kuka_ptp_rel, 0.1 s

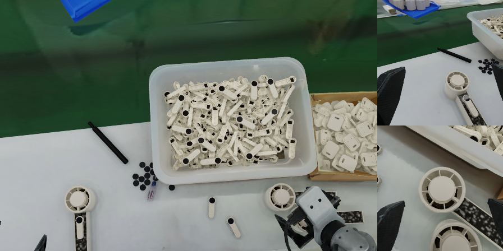R joints 27 -34 -28 -47 9 56 55, 170 -231 82, 55 34 -77, 53 -85 0, 82. L joints 17 21 75 -39 -21 47 -84, 163 284 187, 89 -36 -26, -37 -93 2, 82. Camera 149 -11 867, 26 -2 -97, -10 -100 0

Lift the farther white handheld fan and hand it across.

R: PTP_REL {A1 -1.44, A2 -0.49, A3 2.32, A4 0.03, A5 -0.76, A6 1.64, A7 -1.21}
